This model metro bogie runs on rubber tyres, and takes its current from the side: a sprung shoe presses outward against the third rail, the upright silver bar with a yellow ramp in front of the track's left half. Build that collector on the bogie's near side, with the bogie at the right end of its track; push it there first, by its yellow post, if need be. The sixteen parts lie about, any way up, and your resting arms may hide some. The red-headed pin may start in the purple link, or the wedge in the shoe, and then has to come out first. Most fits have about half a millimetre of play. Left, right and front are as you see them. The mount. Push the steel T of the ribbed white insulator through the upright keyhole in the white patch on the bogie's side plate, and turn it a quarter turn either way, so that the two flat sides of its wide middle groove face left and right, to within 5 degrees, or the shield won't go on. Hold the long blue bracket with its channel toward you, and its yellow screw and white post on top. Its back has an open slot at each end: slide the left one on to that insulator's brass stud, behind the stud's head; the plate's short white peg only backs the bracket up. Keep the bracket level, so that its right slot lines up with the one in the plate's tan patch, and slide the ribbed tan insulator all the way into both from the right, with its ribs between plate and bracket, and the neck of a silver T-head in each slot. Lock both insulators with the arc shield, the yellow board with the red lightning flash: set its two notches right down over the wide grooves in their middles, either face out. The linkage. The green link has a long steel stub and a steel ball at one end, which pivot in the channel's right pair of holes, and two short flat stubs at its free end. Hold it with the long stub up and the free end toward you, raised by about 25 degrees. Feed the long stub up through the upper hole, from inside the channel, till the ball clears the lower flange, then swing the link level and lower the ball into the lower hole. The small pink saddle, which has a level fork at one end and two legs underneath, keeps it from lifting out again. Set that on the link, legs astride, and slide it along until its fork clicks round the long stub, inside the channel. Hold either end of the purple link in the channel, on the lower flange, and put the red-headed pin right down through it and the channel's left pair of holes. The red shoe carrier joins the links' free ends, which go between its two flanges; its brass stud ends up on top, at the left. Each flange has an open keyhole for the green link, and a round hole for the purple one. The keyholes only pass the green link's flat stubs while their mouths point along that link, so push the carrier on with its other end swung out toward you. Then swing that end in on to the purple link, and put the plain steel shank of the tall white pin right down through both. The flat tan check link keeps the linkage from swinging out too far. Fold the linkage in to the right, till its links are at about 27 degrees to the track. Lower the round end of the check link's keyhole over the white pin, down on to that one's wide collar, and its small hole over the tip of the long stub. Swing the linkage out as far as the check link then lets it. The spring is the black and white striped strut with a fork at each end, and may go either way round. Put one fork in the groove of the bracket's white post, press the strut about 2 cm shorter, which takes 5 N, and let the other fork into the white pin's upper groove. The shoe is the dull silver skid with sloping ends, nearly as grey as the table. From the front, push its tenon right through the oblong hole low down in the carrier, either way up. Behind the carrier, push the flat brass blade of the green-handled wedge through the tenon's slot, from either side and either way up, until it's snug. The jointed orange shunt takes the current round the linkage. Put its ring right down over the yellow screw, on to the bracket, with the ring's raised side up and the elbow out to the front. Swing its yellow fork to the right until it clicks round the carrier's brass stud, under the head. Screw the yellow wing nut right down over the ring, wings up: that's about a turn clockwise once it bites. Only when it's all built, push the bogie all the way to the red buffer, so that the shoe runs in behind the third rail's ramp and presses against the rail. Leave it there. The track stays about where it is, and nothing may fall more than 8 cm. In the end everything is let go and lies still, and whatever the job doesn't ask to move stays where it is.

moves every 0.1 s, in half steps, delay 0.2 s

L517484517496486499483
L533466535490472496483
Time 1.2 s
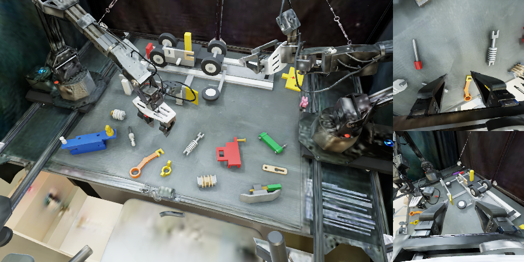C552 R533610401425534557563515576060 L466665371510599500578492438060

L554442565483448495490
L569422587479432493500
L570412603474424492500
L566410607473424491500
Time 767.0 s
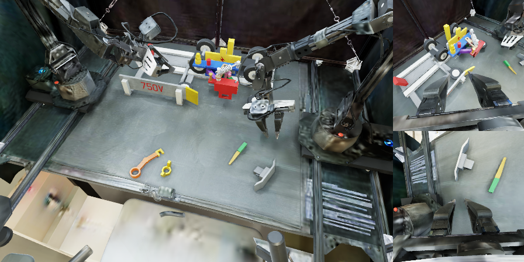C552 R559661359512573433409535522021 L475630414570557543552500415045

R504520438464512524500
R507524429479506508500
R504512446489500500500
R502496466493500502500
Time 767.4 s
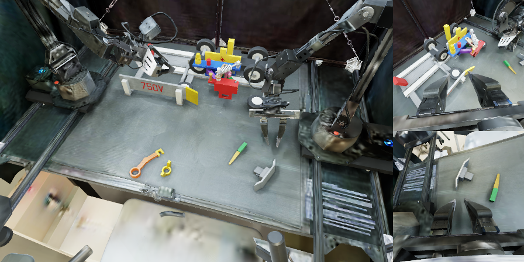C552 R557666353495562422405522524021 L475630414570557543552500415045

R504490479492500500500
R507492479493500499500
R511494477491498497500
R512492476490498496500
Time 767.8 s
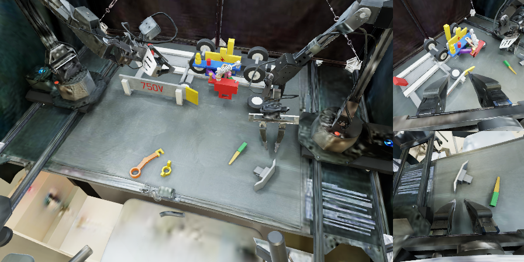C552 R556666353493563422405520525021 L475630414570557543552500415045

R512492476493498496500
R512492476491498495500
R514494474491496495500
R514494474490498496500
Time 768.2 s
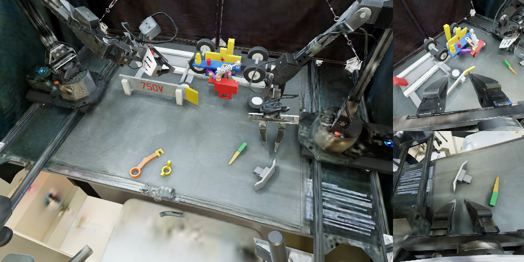C552 R556666353493563423405520525021 L475630414570557543552500415045

R514494474491498495500
R514494474491498495500
R512494476491496495500
R514494474491496495500
R512494476490498496500
R520494467490496493500
R526494461488494492500
R527494460488492492500
R523494461490492493500
R520494467490494493500
R518494470491496495500
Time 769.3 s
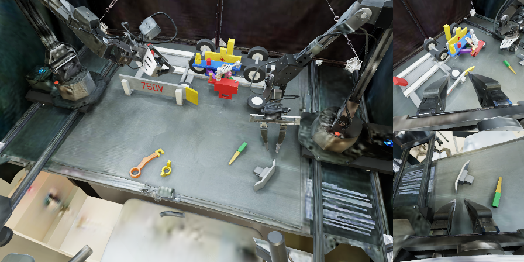C552 R557666351495562422405521523021 L475630414570557543552500415045

R512492476491498495500
R507492481491498497500
R502492486493500499500
R500492489493502499500
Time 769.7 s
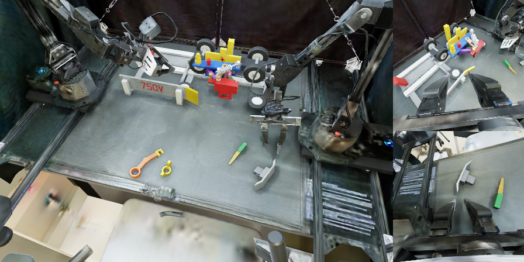C552 R558666351495562422405521523021 L475630414570557543552500415045

R501492487493500499500
R502492483491498497500
R504492482493498499500
R504492482493498499500
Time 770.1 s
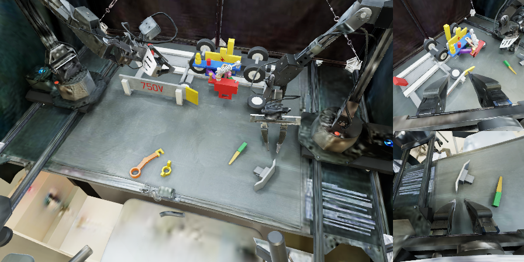C552 R557666352494562422405521525021 L475630414570557543552500415045

R504492482491498497500
R505492480491498497500
R505492480491498497500
R505492480491498497500
R507492479491496497500
R507492479491496497500
R507492479491496497500
R507492479491496497500
R505492480491496497500
R505494480493498496500
R513494471493494496500
R520494464491492495500
R526494458490492493500
R523494464490492493500
R519494468491494495500
R516494471491496495500
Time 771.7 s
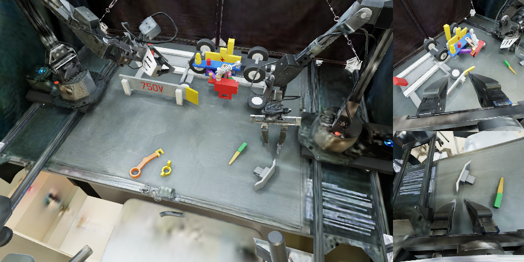C552 R558666351495562422405522523021 L475630414570557543552500415045

R512492476493496496500
R508492480493498496500
R502492486493500499500
R501492487493500499500
R498492490493500499500
R500492486493500499500
R502492483491498497500
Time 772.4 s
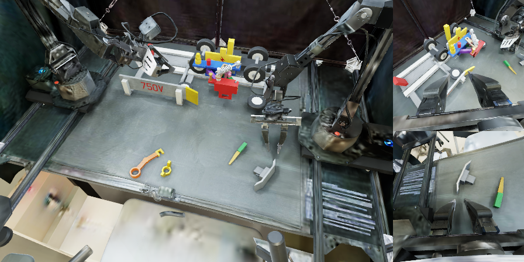C552 R558666352494562422405521524021 L475630414570557543552500415045

R504492482491498497500
R504492482493498499500
R504492482491498497500
R505494480493498496500
R505492480493496499500
R507492479491496497500
R505492480491496497500
R507492479491496497500
R505492480491498497500
R505494480491496497500
R505494480493498496500
R517504456490494493500
R530514437487492490500
R531514438487492490500
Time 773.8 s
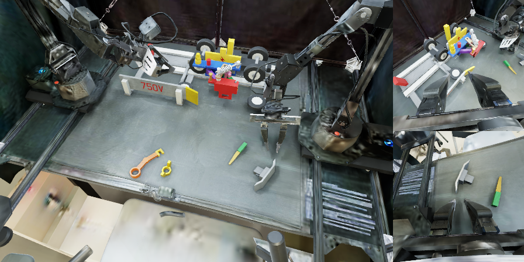C552 R557667351494562422405521525021 L475630414570557543552500415045

R527514440490494490500
R520516444491496492500
R520510450490496493500
R520508456490496493500
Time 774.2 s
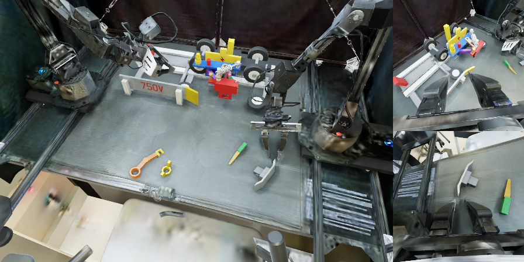C552 R558670346496561421405523523021 L475630414570557543552500415045

R519508457493496493500
R513502466494498494500
R500500500500500500500
R500500500500500500500
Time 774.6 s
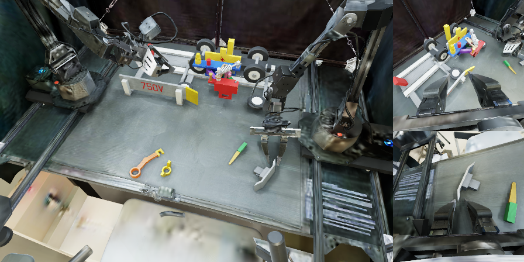C552 R558671344495561421405522523021 L475630414570557543552500415045

R511502491
R512502487
R510500487
R512500487
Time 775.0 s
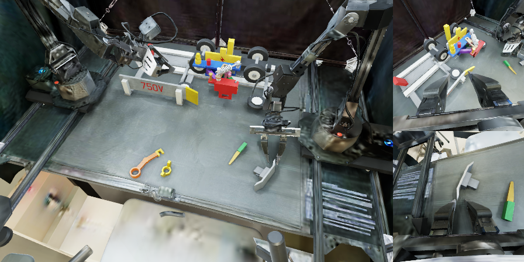C552 R557671344494561421405521523021 L475630414570557543552500415045

R511502486
R512500484
R511502486
R512500487
R512500487
R511500486
R512500484496500496500
R514502486
R512500487
R514500486497500494500
R512502484497500494500
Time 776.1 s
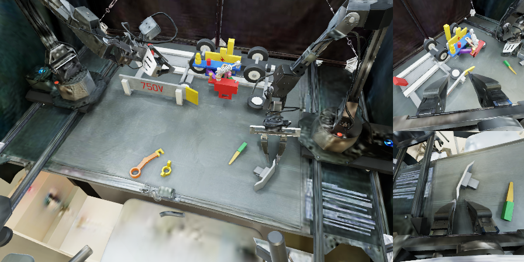C552 R557671344494562421405520523021 L475630414570557543552500415045

R511500486497500494500
R511500486497500494500
R514500486496500493500
R514500483494500494500
R512500484496500496500
R515502484496500493500
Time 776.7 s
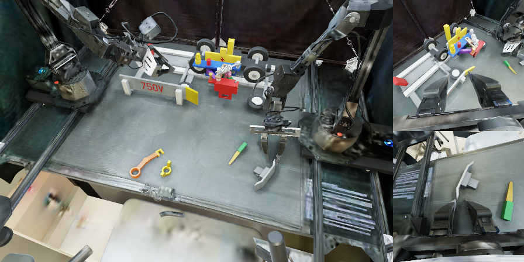C552 R557671345494562422405520523021 L475630414570557543552500415045

R514500483494500494500
R514500486496500496500
R514500486496500493500
R512500484496500493500
R512500484494500494500
R512500484496500496500
R512500484496500496500
R515500484496500493500
R512500484496500493500
R512500484494500494500
R512502484497500494500
R514502486497500494500
R515500484496500493500
R512500484494500494500
R512500484496500496500
R515502484496500493500
R515500484496500493500
R514500486497500494500
R514500483494500494500
R512500484496500496500
R512500484494500494500
R512500484494500494500
R515500484496500493500
R514502486496500493500
R512502484497500494500
R515500484496500493500
R514500483494500494500
R510490498496500496500
R506482511497502497500
R506472522
R508464521
R509462520494496497500
R509464514494496497500
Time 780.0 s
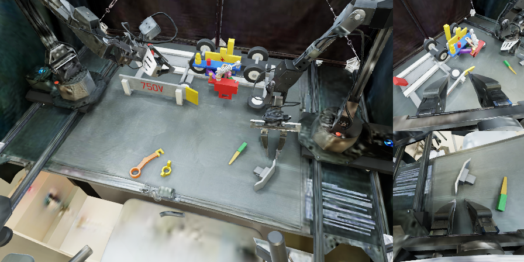C552 R557668351492563423405519526021 L475630414570557543552500415045

R511478497493496496500
R514488480490496496500
R512492476490496496500
R511492477490496496500
